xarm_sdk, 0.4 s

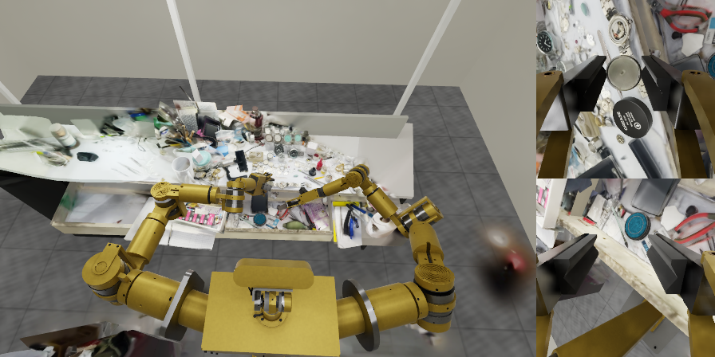R 457 -50 198, 3 66 -75, 47 -68 -57, 48. L 547 23 252, 51 -30 -81, -75 30 -59, 34. Camera -154 2 1414, 53 2 -85, 4 -100 0
right.set_servo_cartesian([456.7, -49.8, 198.5, -142.9, -19.4, 20.7])
right.set_gripper_position(451)
left.set_servo_cartesian([546.7, 22.8, 252.3, -144.1, -4.3, -115.0])
left.set_gripper_position(322)

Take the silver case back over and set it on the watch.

right.set_servo_cartesian([499.6, -94.9, 300.6, -120.8, -13.0, 18.7])
right.set_gripper_position(463)
left.set_servo_cartesian([526.7, 12.0, 263.4, -131.4, 15.3, -128.1])
left.set_gripper_position(3)
